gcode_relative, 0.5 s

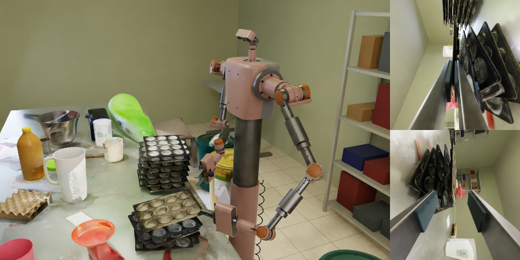R 386 188 174, 74 66 -14, 17 2 99, 43. L 449 437 154, 54 -84 -5, -11 -1 -99, 3. Camera 949 1675 1035, -32 -88 -34, -94 35 0

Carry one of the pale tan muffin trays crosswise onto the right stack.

T1 G91 G1 X22.1 Y16.7 Z-6.8 A0.0 B0.0 C0.0 S42.9
T2 G91 G1 X-32.9 Y-29.5 Z11.5 A0.3 B2.4 C0.4 S0.0
